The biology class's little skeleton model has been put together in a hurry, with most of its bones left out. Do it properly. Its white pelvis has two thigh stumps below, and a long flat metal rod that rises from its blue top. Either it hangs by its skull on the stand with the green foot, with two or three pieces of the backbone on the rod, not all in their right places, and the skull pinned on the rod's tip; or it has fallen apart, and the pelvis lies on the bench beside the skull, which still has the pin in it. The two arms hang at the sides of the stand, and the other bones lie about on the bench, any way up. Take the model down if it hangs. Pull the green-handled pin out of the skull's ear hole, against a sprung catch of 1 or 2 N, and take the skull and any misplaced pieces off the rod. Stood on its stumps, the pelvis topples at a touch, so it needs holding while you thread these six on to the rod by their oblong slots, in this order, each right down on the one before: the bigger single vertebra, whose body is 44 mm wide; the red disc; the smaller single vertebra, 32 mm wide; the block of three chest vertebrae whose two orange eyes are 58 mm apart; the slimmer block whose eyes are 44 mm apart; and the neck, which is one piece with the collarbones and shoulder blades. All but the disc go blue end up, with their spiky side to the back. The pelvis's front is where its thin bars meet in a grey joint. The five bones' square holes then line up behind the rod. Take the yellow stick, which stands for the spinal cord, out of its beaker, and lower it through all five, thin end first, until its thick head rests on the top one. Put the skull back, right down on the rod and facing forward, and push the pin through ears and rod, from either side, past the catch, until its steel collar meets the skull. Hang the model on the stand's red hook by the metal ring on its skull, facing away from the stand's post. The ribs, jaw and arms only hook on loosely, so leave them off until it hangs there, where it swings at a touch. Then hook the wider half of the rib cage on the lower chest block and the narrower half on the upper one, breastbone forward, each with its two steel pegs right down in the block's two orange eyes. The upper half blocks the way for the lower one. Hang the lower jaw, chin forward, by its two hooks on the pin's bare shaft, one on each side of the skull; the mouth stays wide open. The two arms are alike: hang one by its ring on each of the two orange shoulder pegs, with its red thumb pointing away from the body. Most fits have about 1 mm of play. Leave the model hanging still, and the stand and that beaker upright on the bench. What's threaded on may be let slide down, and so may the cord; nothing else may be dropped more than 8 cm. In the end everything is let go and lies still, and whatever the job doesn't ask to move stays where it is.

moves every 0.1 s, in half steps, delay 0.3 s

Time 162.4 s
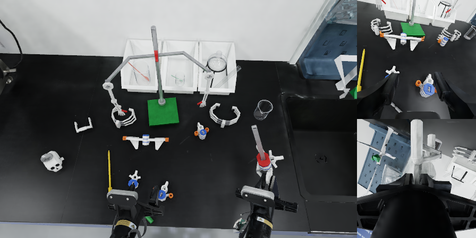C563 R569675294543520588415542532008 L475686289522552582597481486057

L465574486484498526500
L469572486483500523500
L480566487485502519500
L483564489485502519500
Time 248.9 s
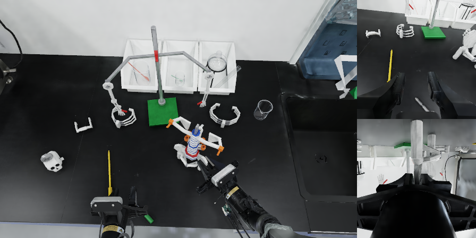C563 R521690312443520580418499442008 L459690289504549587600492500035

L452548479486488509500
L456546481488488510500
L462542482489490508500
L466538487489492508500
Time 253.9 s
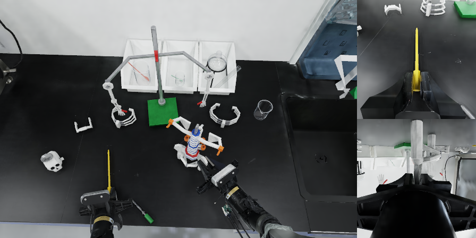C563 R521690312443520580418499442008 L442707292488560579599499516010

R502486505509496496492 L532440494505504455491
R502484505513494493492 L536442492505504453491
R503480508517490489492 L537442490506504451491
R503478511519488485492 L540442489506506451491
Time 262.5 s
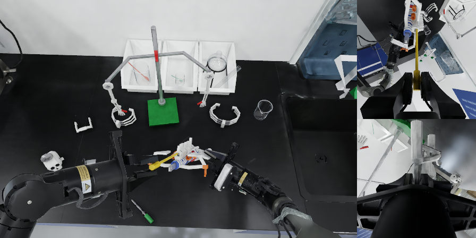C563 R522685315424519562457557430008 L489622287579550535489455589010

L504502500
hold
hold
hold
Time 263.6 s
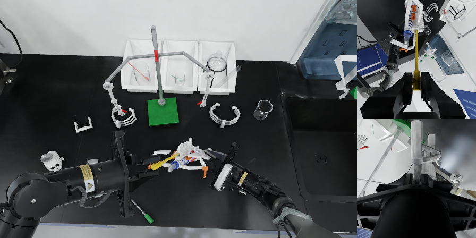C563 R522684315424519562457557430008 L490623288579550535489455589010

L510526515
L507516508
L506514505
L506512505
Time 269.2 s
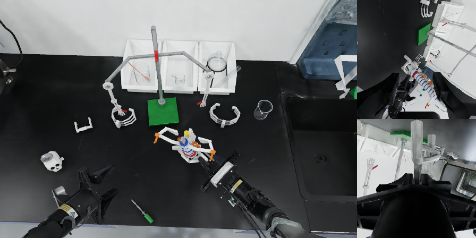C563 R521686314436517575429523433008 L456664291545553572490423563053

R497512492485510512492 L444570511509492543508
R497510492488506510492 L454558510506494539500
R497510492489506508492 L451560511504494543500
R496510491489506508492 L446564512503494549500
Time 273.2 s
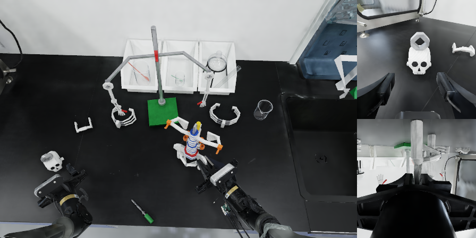C563 R521690313443520580418500442008 L397703306442536573578500562068

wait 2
L490506515
L482512526
L479516532
L485512524
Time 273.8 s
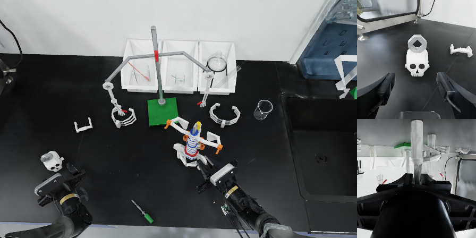C563 R521690313443520580418500442008 L397702307443535574579500561068

L490510519
L492510516
L492512516
L493510514
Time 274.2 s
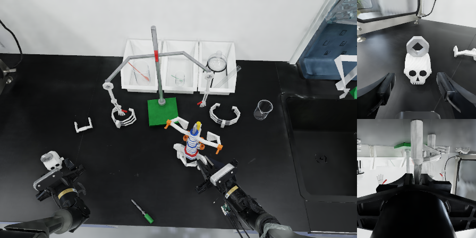C563 R521690313443520580418500442008 L394704311442534574579501561068

L493508512
L495508513
L495508513499502497500
L497506510
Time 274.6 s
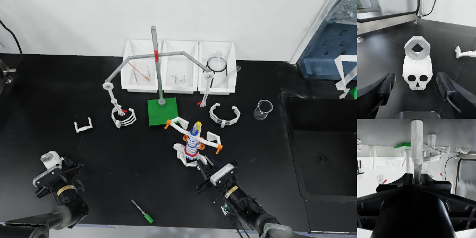C563 R521690313443520580418500442008 L392705314442534574579502561068

L500504504
L502502501500502496460
L502500501500500496460
L503502499500500496460
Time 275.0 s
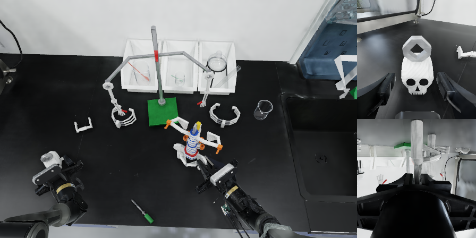C563 R521690313443520580418500442008 L391706315442534574579502561068

L503502499500500496460
L503500499500500496460
L503500499499500497460
hold
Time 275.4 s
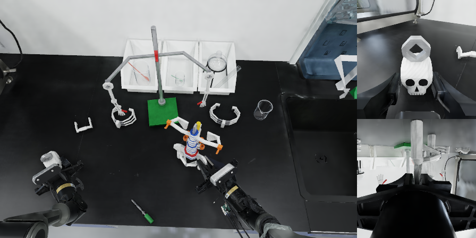C563 R521690313443520580418500442008 L391706316443534575580502560045

hold
hold
hold
hold
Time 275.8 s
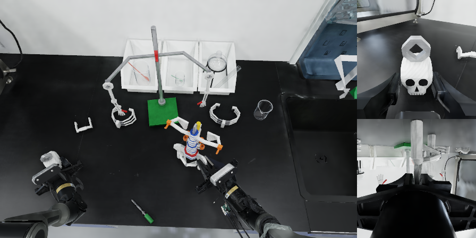C563 R521690313443520580418500442008 L391706316443534575580501560045

hold
L500480500
L500458500
L520432506505508498490
L535410514513514498490
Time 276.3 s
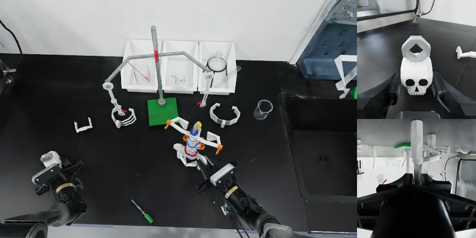C563 R521690313443520580418500442008 L391706316444535575580501560045

L566400521514526494490
L587402523515534492490
L604406521515540490490
L613408517515544490490
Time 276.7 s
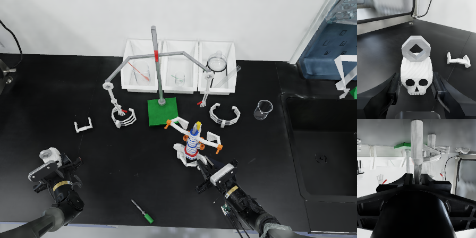C563 R521690313443520580418500442008 L395697317449537578583495556045

L617410510514546491490
L619410506514546491490
L618410499513546493490
L618408494512546495490
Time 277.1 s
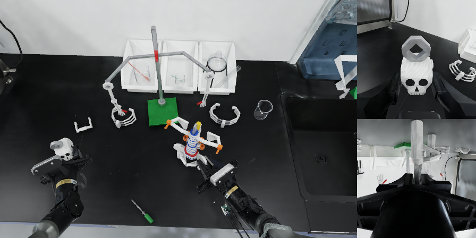C563 R521690313443520580418500442008 L412684319470536589591484537045

L617408487511546497490
L618408483511546497490
L616408477510546498490
L615408475509544500490
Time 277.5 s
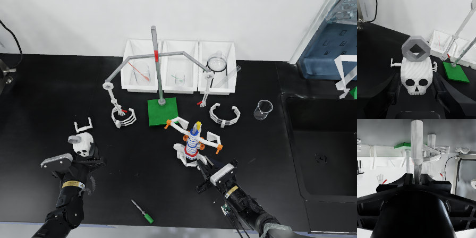C563 R521690313443520580418500442008 L432672318497534594596476512045

L612406476509544505490
L610404476510542507490
L607400482509538509490
L607398486508536511490
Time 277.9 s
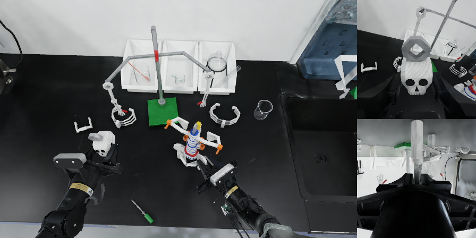C563 R521690313443520580418500442008 L451659313523532592595473486045

L605394499510532512490
L605394508509528514490
L603402523509522516490
L603410532509518516490
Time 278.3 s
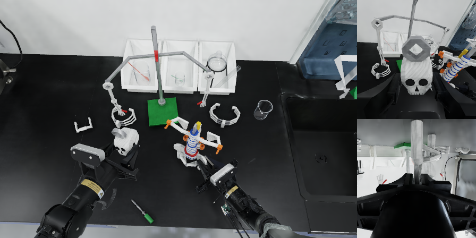C563 R521690313443520580418500442008 L470645309542533585590478464045

L603414541510512515490
L604416543513510514490
L596428541513504509490
L585438536514502507490
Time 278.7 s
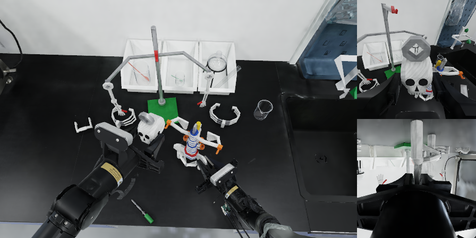C563 R521690313443520580418500442008 L487630312550535579586488451045

L571446528513500505490
L566456526514498503490
L560464523513496500490
L553468519513496500490
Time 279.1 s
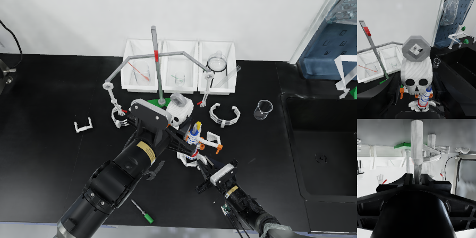C563 R521690313443520580418500442008 L502622318550537578585495448045

L535468511512496499490
L517476507513498498490
L505480503511498497490
L502480501511500497490
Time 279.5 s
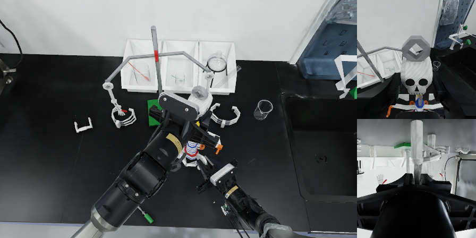C563 R521690313443520580418500442008 L514622322547538580586500449045

L503480499513502498490
L503476499514502496490
L503474499514502496490
L501470498514502494490
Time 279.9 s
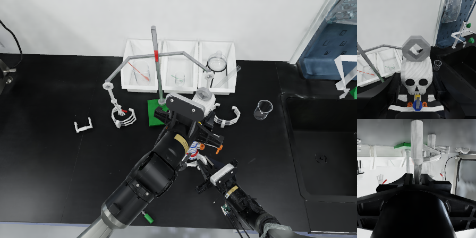C563 R521690313443520580418500442008 L515625323545539580587501451045

L500470496514502494490
L500472496514504494490
L498462495514504494490
L497450494514504494490
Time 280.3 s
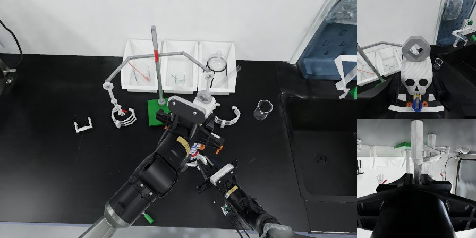C563 R521690313443520580418500442008 L516629324544540580587501451045

L495442493514502494490
L493442492514502494490
L493442492515502492490
L495442493514502494490
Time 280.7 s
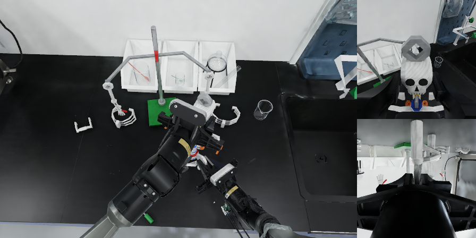C563 R521690313443520580418500442008 L517633324544540580587501451045

L497450494513502493490
L498466495509502496490
L499484497
L500496500
hold
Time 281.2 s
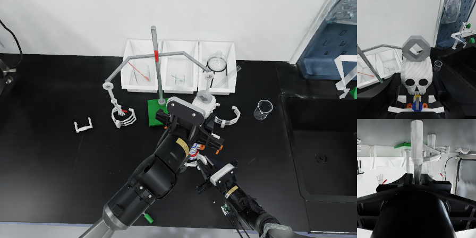C563 R521690313443520580418500442008 L516627323546535582587501451045

L502504501
L502504501
L502504501
hold
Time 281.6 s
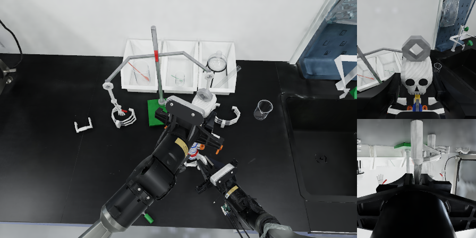C563 R521690313443520580418500442008 L516625323547533582587502450045

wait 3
L493502487
L489502478
L487502477
L486496479
L488496480
L488498480
L489502483500498500490
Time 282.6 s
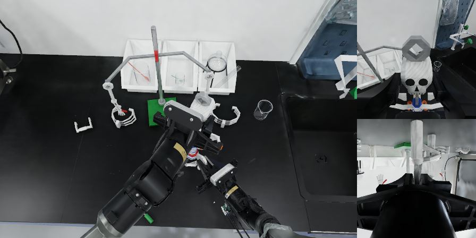C563 R521690313443520580418500442008 L515625320546534582587502450045

L493502487
L495506493
L497512496
L496516498
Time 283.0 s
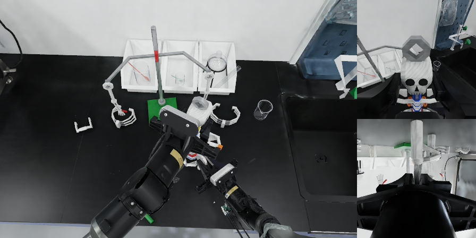C563 R521690313443520580418500442008 L513624317546533582587502450045

L497516501
L497512501
L497508501
L496506500
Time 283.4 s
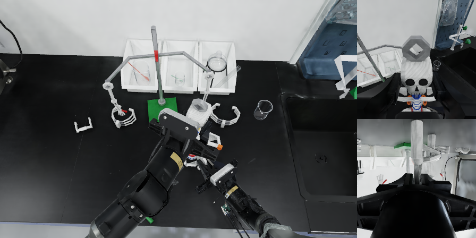C563 R521690313443520580418500442008 L513625317546533582587502451045

L496504500
L496504500
L497504501
L497504501
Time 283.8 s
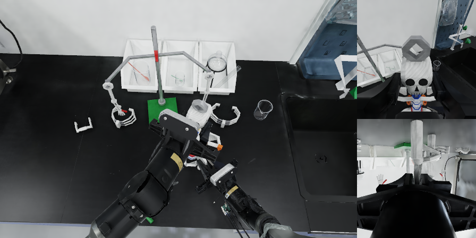C563 R521690313443520580418500442008 L513626317546533582587502450045

L497504501
hold
hold
hold
hold
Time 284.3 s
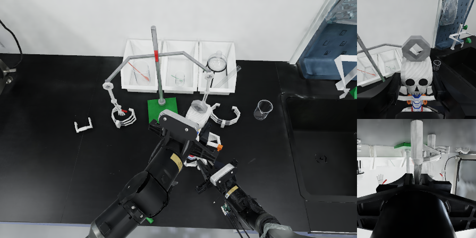C563 R521690313443520580418500442008 L513627317546533582587502451045

L497492501
L496486503501500503490
L495490504
L496496503
L499506502
L499510502
L499508502
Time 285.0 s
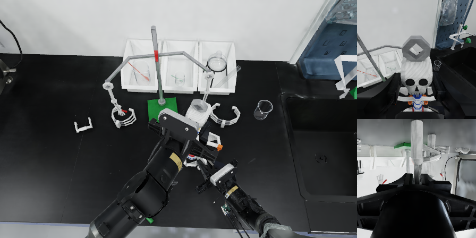C563 R521690313443520580418500442008 L513625317546533583587504450045

L499506502
hold
hold
hold
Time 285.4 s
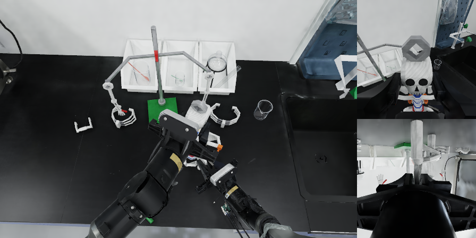C563 R521690313443520580418500442008 L512626317546534582587504450045

hold
hold
hold
hold
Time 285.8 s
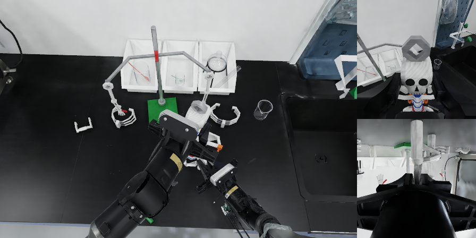C563 R521690313443520580418500442008 L512627317546534582587503450045

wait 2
L499502502
L500502500501502498490
L500504500
L500506500
L500510500
